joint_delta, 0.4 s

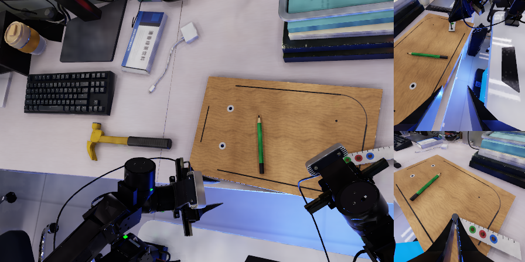R joints 37 74 18 24 0 0, 265 -95 61, 66 51 -55, 62 -79 0, 4. L joints -18 53 20 -22 35 43, 174 137 72, 22 -71 -67, -96 -29 -1, 46. Camera 156 -177 830, 18 44 -88, 14 -90 -42

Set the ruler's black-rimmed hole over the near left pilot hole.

R497433541389494496496 L484504507501488488501
